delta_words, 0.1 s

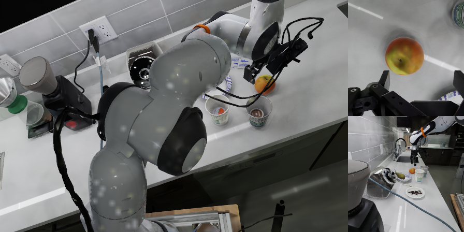R 115 812 572, -1 100 1, -79 -1 -62, 88. Camera 925, -23 85 47, 97 26 0

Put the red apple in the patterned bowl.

R right 13 down 11 away 7 tipnear 1 cw 1 tipright 1
